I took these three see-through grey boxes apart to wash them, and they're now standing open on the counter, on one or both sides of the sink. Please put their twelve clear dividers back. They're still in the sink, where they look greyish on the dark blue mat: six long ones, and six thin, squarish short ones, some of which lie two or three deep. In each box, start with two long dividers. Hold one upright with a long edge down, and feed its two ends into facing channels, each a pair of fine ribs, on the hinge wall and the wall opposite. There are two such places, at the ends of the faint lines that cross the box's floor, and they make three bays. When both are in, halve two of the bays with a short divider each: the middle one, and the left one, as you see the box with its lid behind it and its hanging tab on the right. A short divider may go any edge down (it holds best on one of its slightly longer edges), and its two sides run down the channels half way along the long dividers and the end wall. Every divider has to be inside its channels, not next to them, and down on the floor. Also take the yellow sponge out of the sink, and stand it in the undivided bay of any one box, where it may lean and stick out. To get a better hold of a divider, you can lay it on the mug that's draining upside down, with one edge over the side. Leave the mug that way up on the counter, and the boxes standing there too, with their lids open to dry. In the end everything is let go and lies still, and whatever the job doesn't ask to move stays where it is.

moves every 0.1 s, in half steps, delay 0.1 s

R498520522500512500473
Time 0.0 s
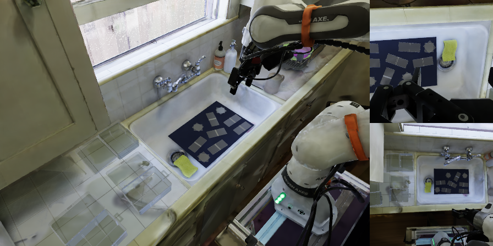C546 R549635418488599495426488434088e624546325

R493542542500526498473
R493552552500532498477
R493566560500538496487
R493574566500542496500
R493566558500538498500
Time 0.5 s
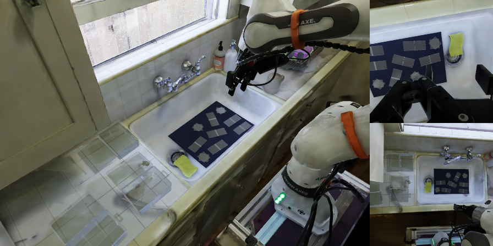C546 R548642425488599497417489445061e619543330

R491570556498540498500
R491574556498544498500
R491564548500540496500
R491572548500540496500
R491576548500544496500
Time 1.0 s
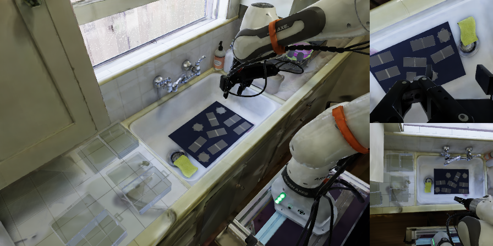C546 R547655435490599500406490468061e608537342

R491568542500538498500
R493576542498540498500
R493580542498542498500
R493570538498538498500
R493578538498540496500
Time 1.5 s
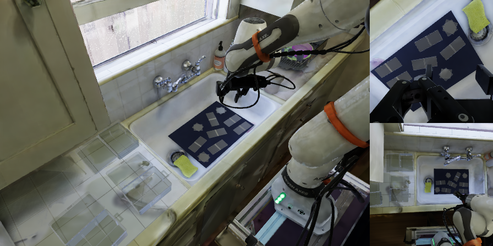C546 R547669441491600503401492491061e598536354

R491582538498544496500
R491574534500540498500
R491582532498540498500
R491588530498542498500
R491580528498538498500
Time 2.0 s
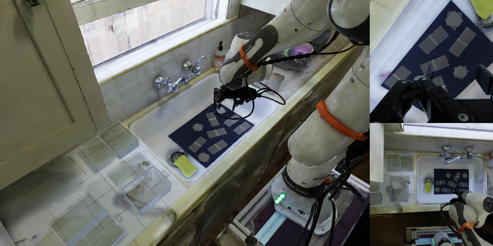C546 R546683444494600504401493514061e589538368

R491588526498540498500
R491592526498542498500
R491586524498540498500
R492592522498540498500
R490596522498542498500
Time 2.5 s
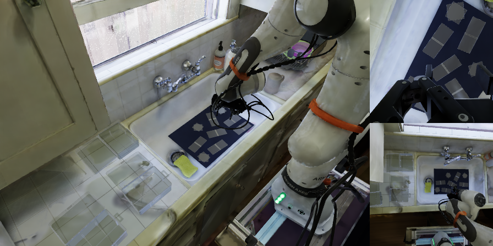C546 R546698447497600504407495537061e580543382

R490588520498538498500
R490594520498540498500
R490598522498542498500
R491590524500540498500
R491594524500540498500
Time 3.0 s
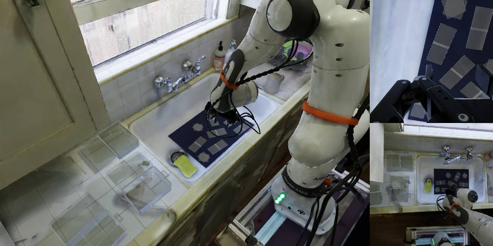C546 R546714448499600503419497558061e571552395

R493598524500540498500
R494590522500538498500
R492596520498534500500
R490596516498530500500
R488592516500528500500
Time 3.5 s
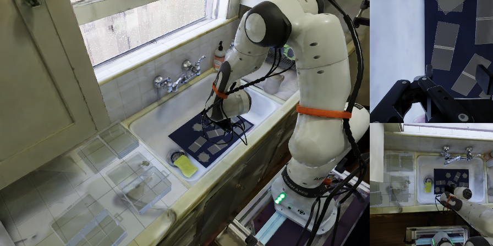C546 R546729450501600502432499574061e563564405

R490568514500520500500
R492560514500514502500
R492550512500510502500
R492544512500510502500
R494538510500510502500
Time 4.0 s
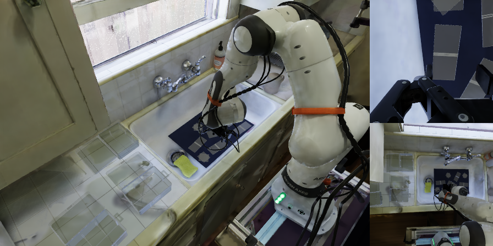C546 R545740451502600502438499578061e559573411

R494534508500508502500
R494530508500508502500
R496528506500506502500
R496526508500506502500
R496526506500506502500
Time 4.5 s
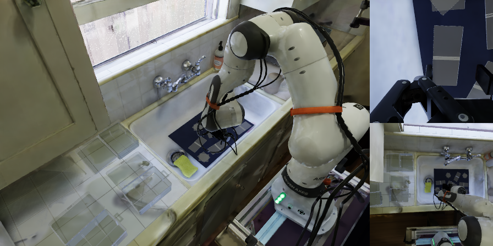C546 R545745451502600502439500579061e558578413

R496520506500506502500
R494514506502506502500
R494508506502506502500
R494506504500506502500
R496504504
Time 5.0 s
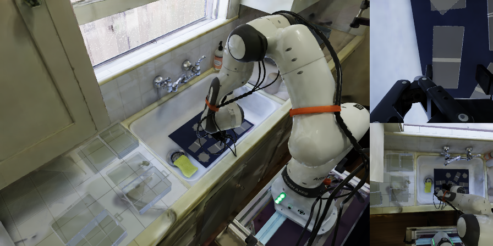C546 R545747451502600502440499580061e557581414

R496504504
R496504502
R498502502
hold
hold
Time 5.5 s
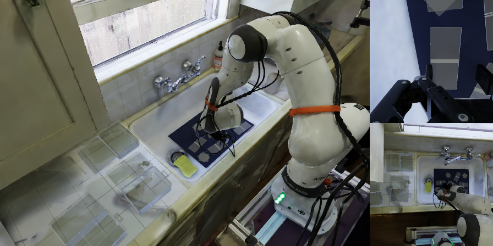C546 R545748452501600502442499581061e557581415

hold
hold
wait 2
R504516496500498500495
R506534496500498500495
R506532496
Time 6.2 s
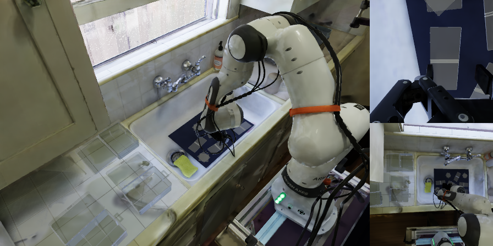C546 R545748452501600502442499581057e558582415

R508540500
R506540504
R504534506
R502532506
R502528508
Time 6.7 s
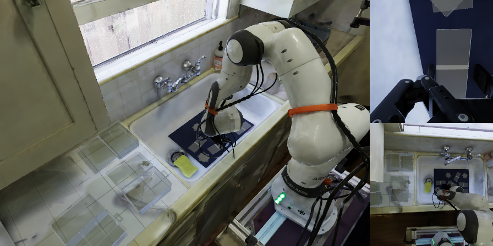C546 R546754450501600501443500582056e557587418

R502524508
R502518508
R502516508504496502500
R500516508504496502500
R500516508504494502500
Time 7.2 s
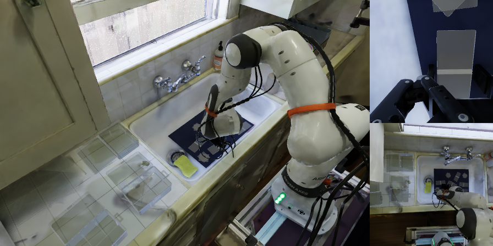C546 R546758450501600501444500583056e557591419

R502516508504494500500
R502512508504494500500
R502508506504494500500
R502504506504494500500
R502504506504494500500
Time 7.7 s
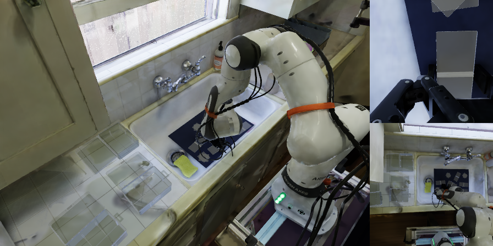C546 R546760450501600501444500583056e557592420

R502504506504494500500
R502504506504494500500
R502504506504494500500
R502504506504494500500
R502504506504494500460
R502504506504494500460
R504504504502494500460
R506506498500494500460
R506506498500494500460
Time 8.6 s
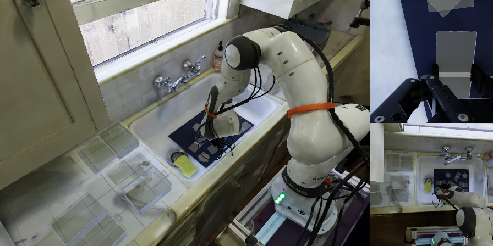C546 R545760451500600502443499582046e557592420

R506506498500494500460
R506506498
R506506498
R506506498
R506506498
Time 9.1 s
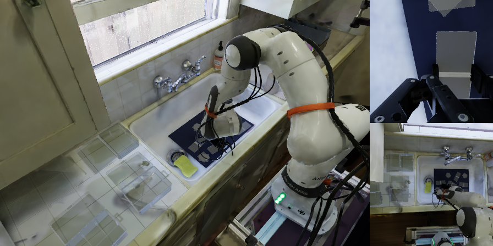C546 R545760451500600502443499582046e558592420

R506506498
R506506498
R506506498
R506506498
R506506498
R506506498
R506506498
R506506498
R510474504500494500490
R516442512500490500490
R529412531500480500490
R543386547500472498490
R561370563498460498490
R572364572496454498490
R580366574494450498490
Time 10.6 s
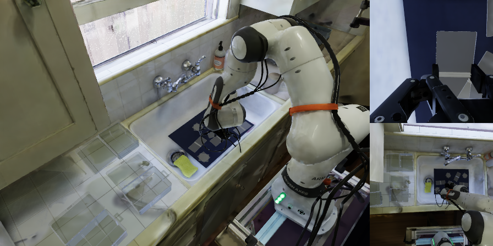C546 R550749461500600504432497573046e563584419

R582370574494448498490
R580374572494446498490
R576378574496446498490
R570380578496446498490
R566382580496446498490
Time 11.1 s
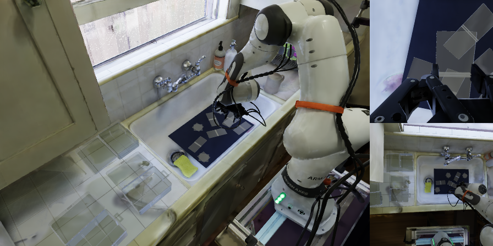C546 R566727480499600503411498546046e579569416

R562384581496446498490
R562386581496446498490
R562388583496444498490
R564388583496444498490
R566390584496444498490
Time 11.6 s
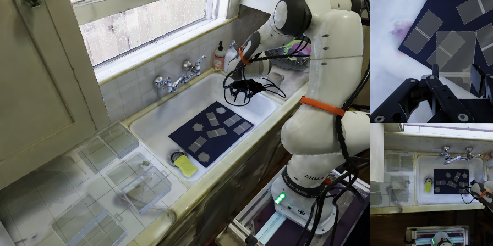C546 R577710495499600502402499519046e589563413

R570392584496446498490
R578400574496446498490
R586408568496446496490
R591424550498450496490
R589438536498454496490
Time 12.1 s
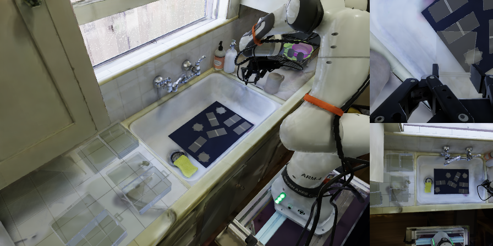C546 R594692512499600501401499484046e598561412

R583450526498458498490
R580458518496462498490
R574464516496466498490
R566468513496470496490
R554474513498474496490
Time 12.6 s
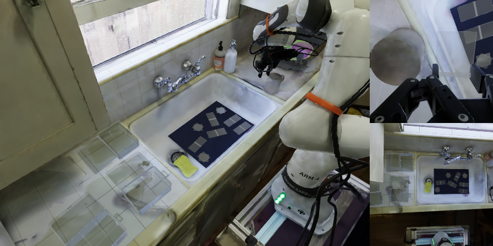C546 R609685516499600501406499465046e604561412

R534482509498480498490
R526492511498484498490
R522498508496488498490
R520500510496490498490
R520500510498492498490
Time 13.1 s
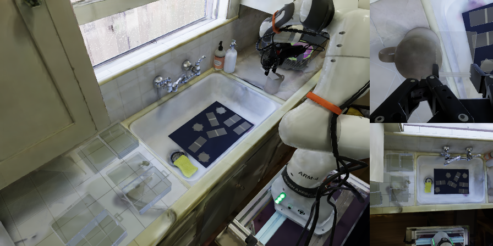C546 R616684517499600501410499456046e607561412

R520500510498492498490
R520498510498492498490
R520498510498492498490
R518498508498492498490
R512496506498494498490
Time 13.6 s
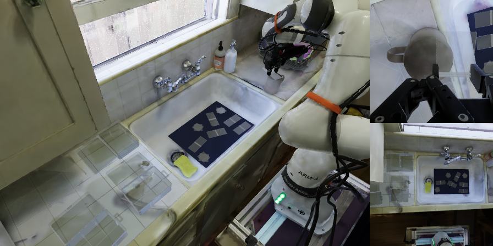C546 R619685519499600501411499454046e608563413

R506494504498494496490
R500494502496496496490
R498492502496496498490
R498492502
R500492502
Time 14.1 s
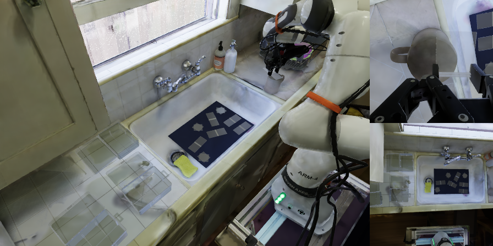C546 R620685519499600500412499453046e608564414

R500494502
hold
hold
hold
hold
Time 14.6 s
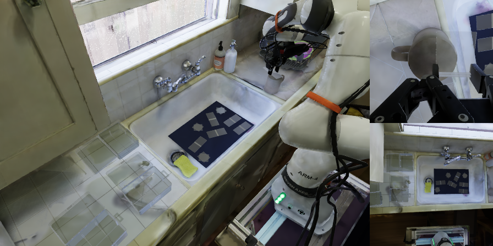C546 R620684519500600499412499452046e608564414

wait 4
R502510498
R506516496
R508520494
R508522496
R510522496
R510522498
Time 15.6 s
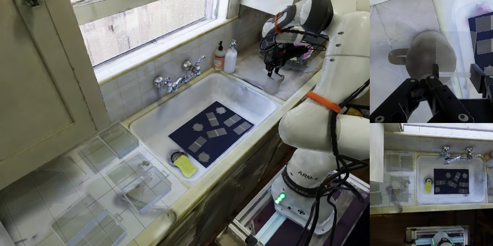C546 R620687518499600498412498452046e609565415

R510522502
R510522502
R508516504
R508512504506500498490
R508506504506500498490
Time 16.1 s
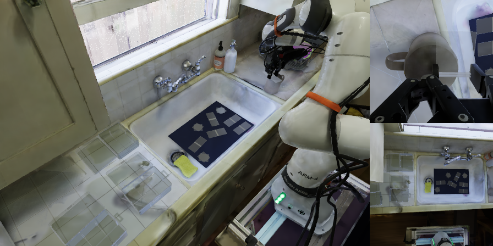C546 R621690518499600497412498452046e609566416

R508504504
R508502502
R508502502
R506502498
R502504496
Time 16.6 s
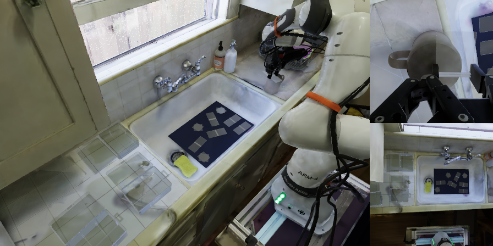C546 R622690519500600499412499452046e609566416

R500502494
R498500494
R498500494
R498500492
R498502492
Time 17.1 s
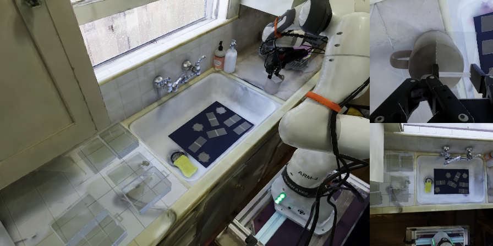C546 R622690519500600500412500452046e609566416

R498504492
R498504492
R498504494
R498504494498500500515
R498504494498500500515
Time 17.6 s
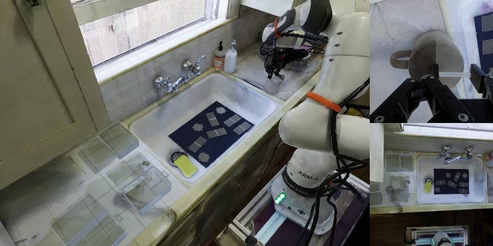C546 R622690519500600501412500452046e609566416

R498502494498500500515
R500502496498500500508
hold
hold
hold
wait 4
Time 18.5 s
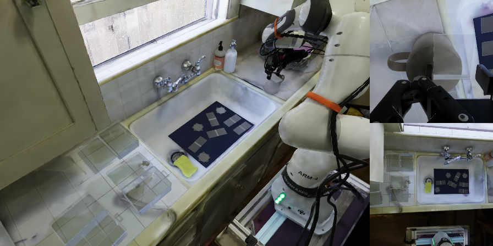C546 R622691518500600500412500452061e609566415

R498482500
R496464500
R488446496
R478432494
R466434491506500490500
R456446487510500482500
R448466483517502470500
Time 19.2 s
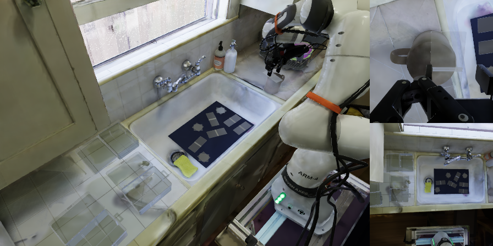C546 R620684518502600500413502451061e607563413

R446482485525504463500
R444492485529504459500
R446496485531504457500
R448496487531504457500
R450494489533504459500
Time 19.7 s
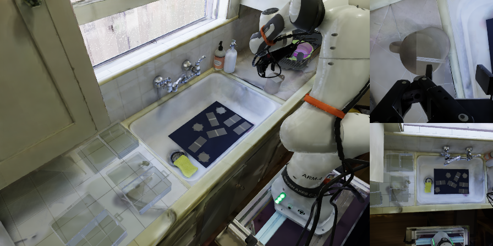C546 R612683516528595512418530452061e595557408

R452494493533502459500
R456496495533502461500
R462500499533502461476
R468504501533502461476
R478512506531502459480
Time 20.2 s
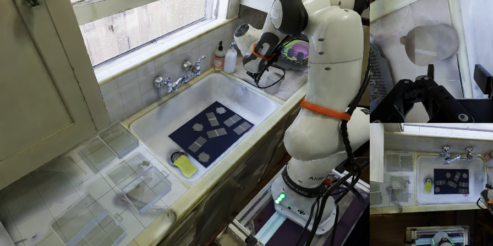C546 R605682513556577529434563460046e581557406

R482520510531502457490
R488524514531502457500
R492528518531500455500
R494526522531500457500
R493526528531498457500
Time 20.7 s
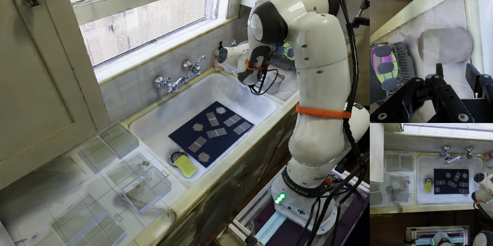C546 R605685511574555538453583471036e569562407

R491524530529498463500
R491520532527498467500
R493516532523498475500
R495512532518498478500
R495508530516496482500
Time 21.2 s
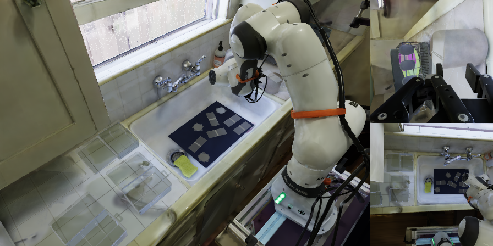C546 R606687512584531544474595483036e558573410

R497508528516496484500
R497508528514496488500
R499510528512496490500
R503512530508496494500
R505512532508498498500
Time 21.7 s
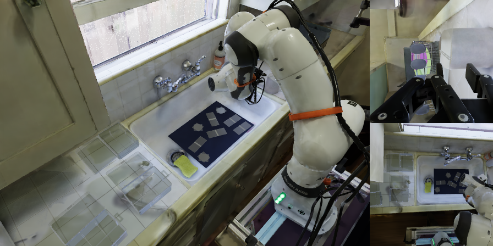C546 R609687515586521546483598488036e555579412

R501512528506498500500
R499512526506498502500
R499514524504496504500
R501516524504496504500
R503518524504498504500
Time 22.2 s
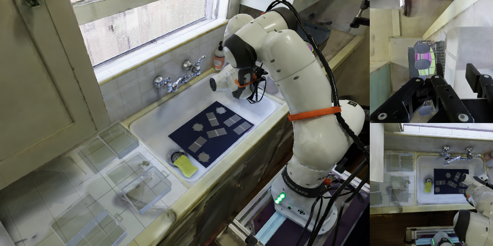C546 R611686517587517546486598490036e555581413

R505520526502498506500
R501522524502498506500
R498522522502496506500
R492522520502496506500
R490524518502496506500
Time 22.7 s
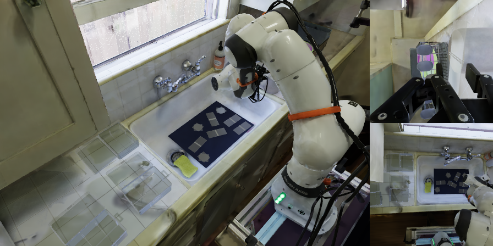C546 R614685518587517546486599490036e555581414

R488524518502496508500
R488524518502496508500
R490522514502496506500
R494516510
R496512504
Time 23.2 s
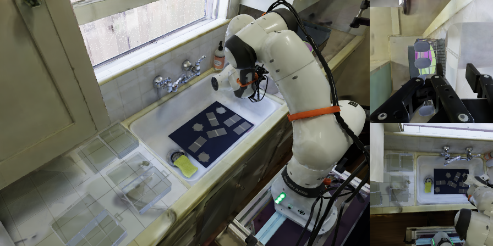C546 R613687520586518547484598491036e555582414

R496506502
hold
hold
R500496498
R502498496
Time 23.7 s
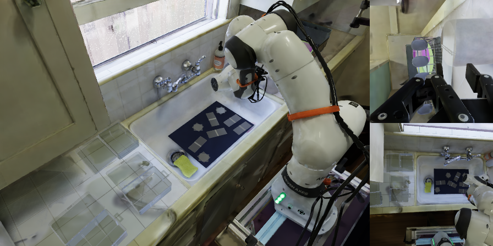C546 R612688521586519548484598491036e556583415

R502498496
R502498496
R500498496
R500498496
R500498496
R500498496
R500498496
R500498496
R500498496
R500498496
R500498496
R500496498
R500496498
R500496498
R500496498
R504496502
R510496504
R514496506
R520496508
R524496511
R524498513
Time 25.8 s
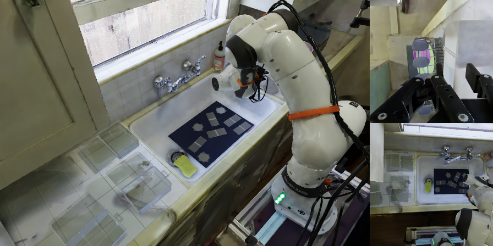C546 R614688521586518548484598491036e556582415

R518500512
R512502510
R506502510
R502502510
R502502510
